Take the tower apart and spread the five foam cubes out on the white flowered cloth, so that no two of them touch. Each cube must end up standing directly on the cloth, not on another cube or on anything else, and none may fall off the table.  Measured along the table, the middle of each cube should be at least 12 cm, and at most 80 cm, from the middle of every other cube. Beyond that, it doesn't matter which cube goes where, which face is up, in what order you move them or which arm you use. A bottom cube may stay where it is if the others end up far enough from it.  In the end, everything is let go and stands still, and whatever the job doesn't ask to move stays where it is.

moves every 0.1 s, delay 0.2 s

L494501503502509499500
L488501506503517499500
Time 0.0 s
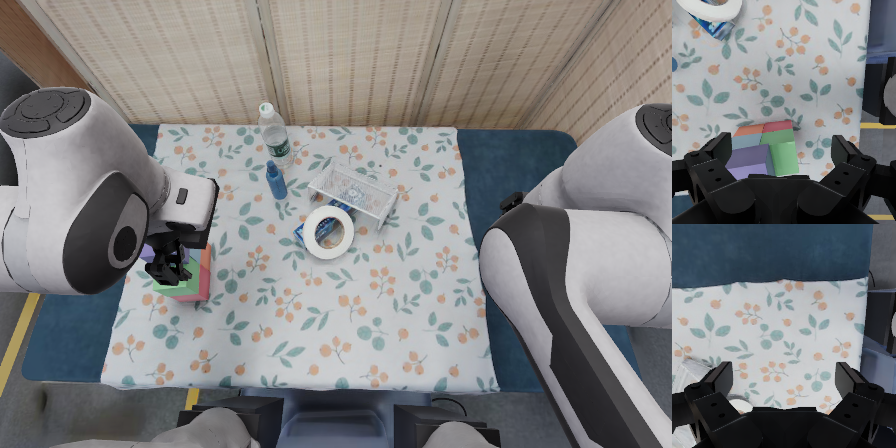C567 R567638295499600502495502400085e559555176 L441640301499600497492497400085e434554184

L481506509502524499500
L479510510500529499500
L478515513500530499500
L476517514500531500500
L477518513500531500500
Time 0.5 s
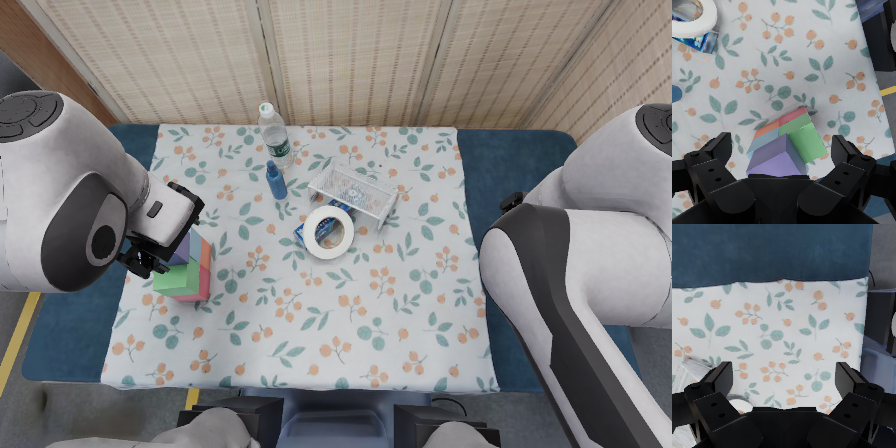C567 R567638295499600502495502400085e559555176 L433643305500600500453500412085e431554187

L478520513500530500500
L477518514500530500500
L477515513500531500500
L480509512500528500500
L481507511500524500500
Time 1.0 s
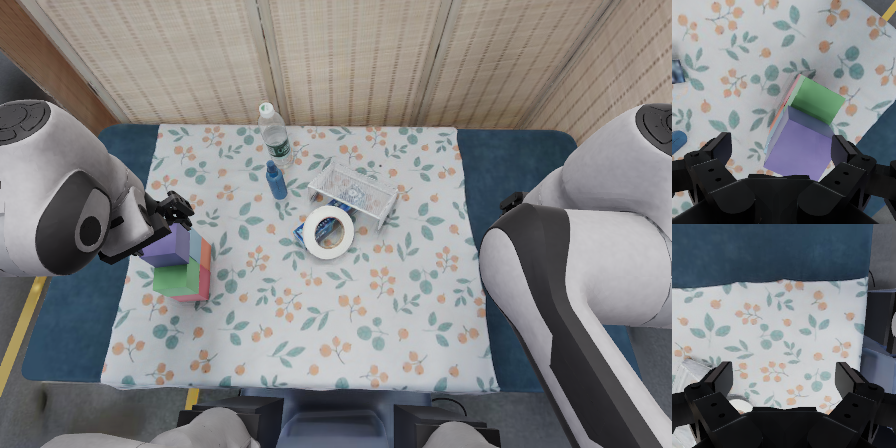C567 R567638295499600502495502400085e559555176 L422652310500600501415500447085e426551196

L486504508500519500500
L489502507499515500500
L495500504500508500500
L499500502
hold
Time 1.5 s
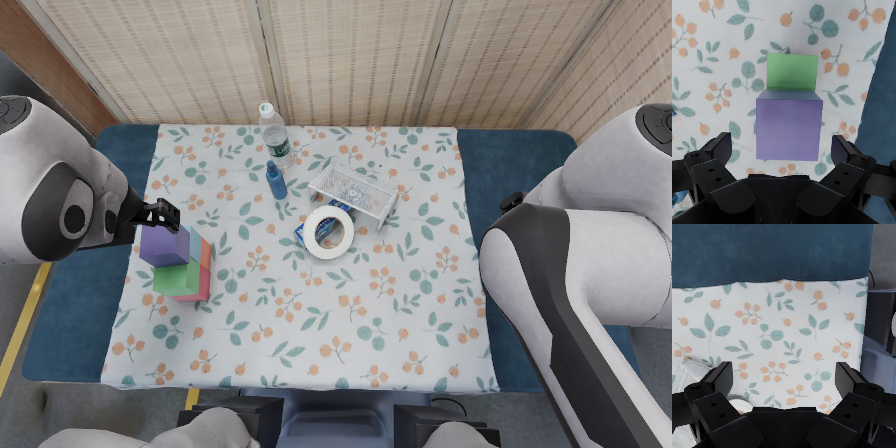C567 R567638295499600502495502400085e559555176 L414655315500600501401500488085e423549203

hold
L498513500500499500500
L495527500
L496537501
L498534502
L501518502
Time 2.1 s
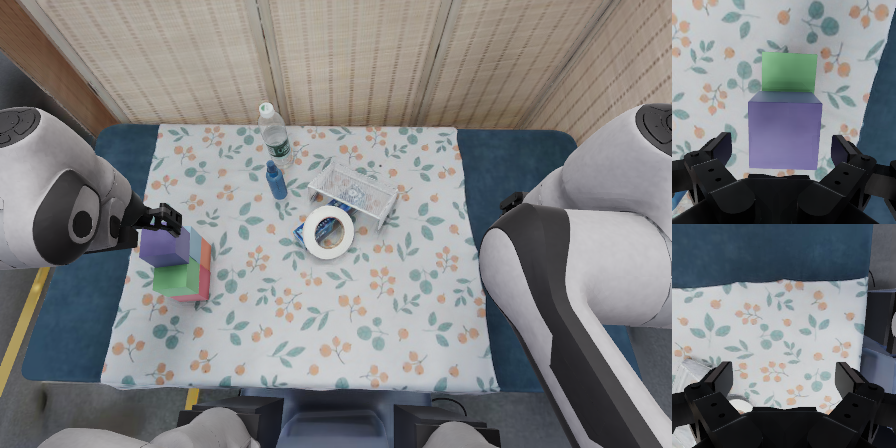C567 R567638295499600502495502400085e559555176 L412662315500600500401500488085e423549206

L500512501
L499511501
L500511500499500499460
L500506501499500499460
L500500502500500500460
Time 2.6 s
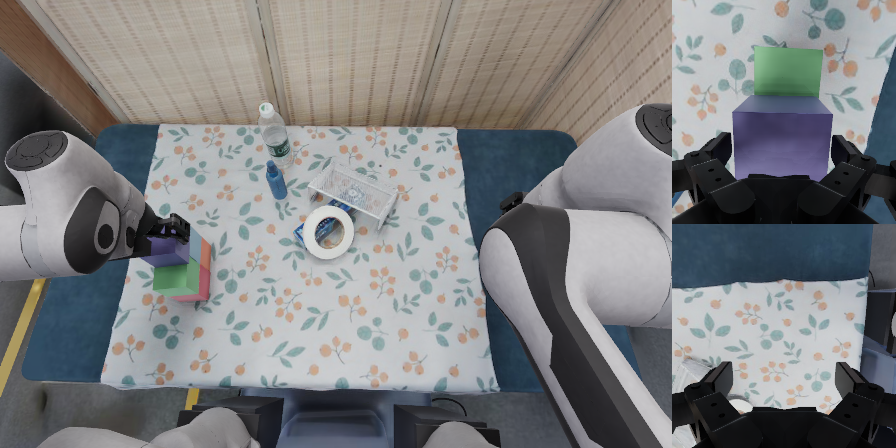C567 R567638295499600502495502400085e559555176 L412671315500600500401500488083e424548213

L499500501500500500460
L500501499500500500460
L500500500500500500460
L500493500500500500460
L500487500
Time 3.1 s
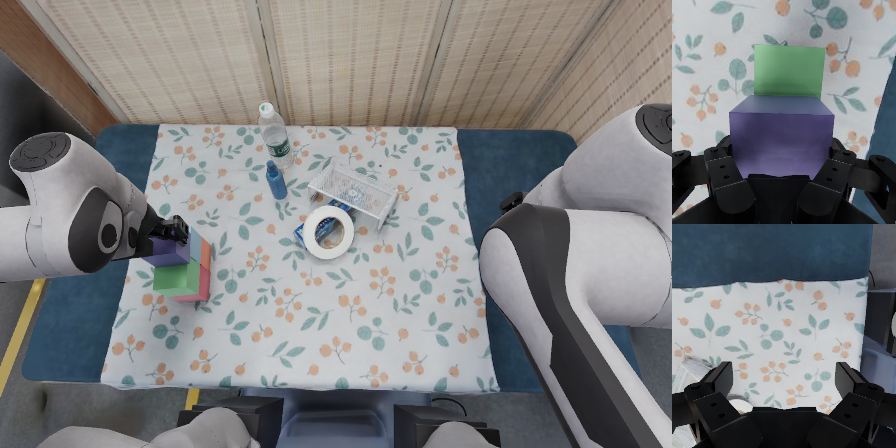C567 R567638295499600502495502400085e559555176 L412672315500600500401500488064e424548214

L499480499
L499479499
L499488499
L500496499
L499502500
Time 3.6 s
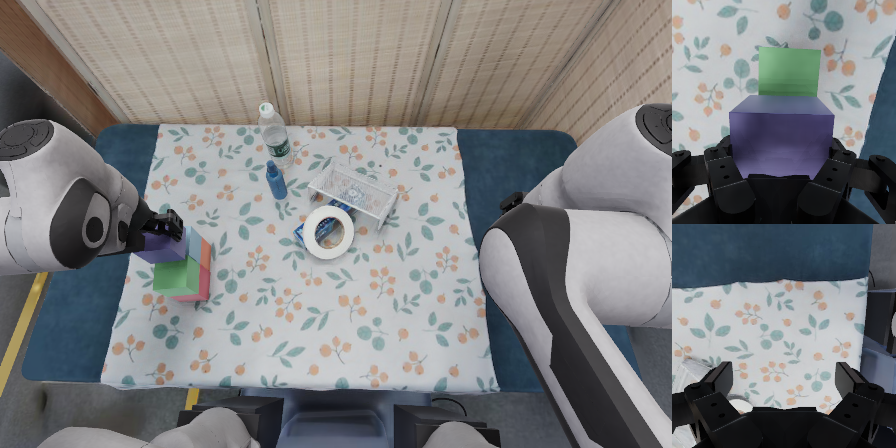C567 R567638295499600502495502400085e559555176 L412665315501600501401501488064e423548210

hold
hold
hold
hold
hold
hold
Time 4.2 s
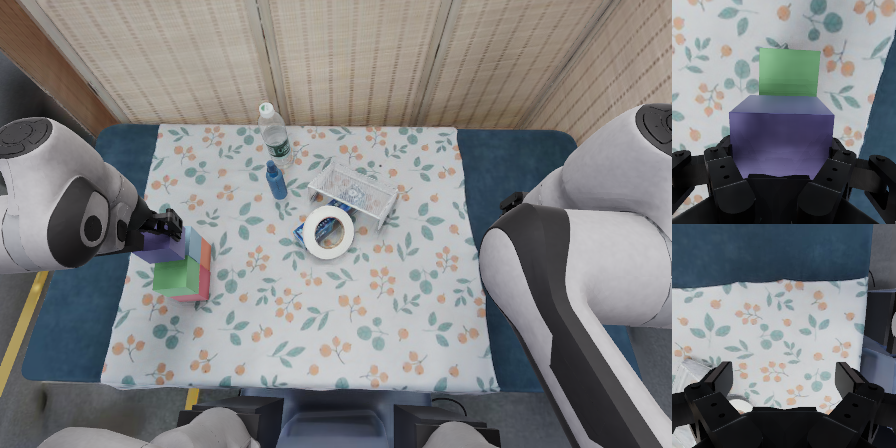C567 R567638295499600502495502400085e559555176 L412665315501600500401501488064e423548210

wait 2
L504498513
L509497527
L515495544
L517495550
L515499552
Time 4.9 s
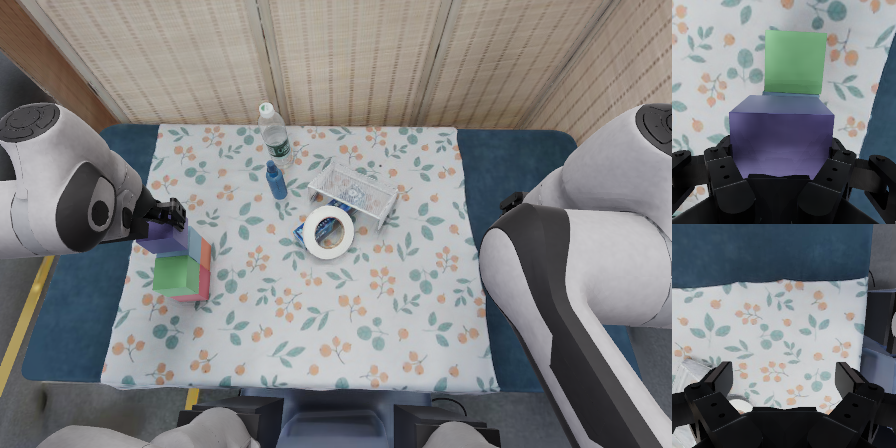C567 R567638295499600502495502400085e559555176 L415664323500600501401500488064e425548217

L515504550
L514520544
L513531539
L508544528
L505548521
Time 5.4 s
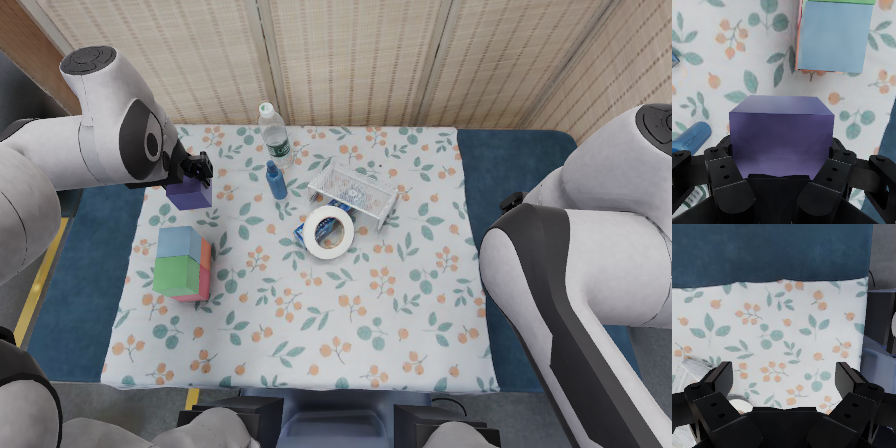C567 R567638295499600502495502400085e559555176 L422666346500600500401500488064e434550240

L503550512
L502550509
L502545506
L501539505
L500527503
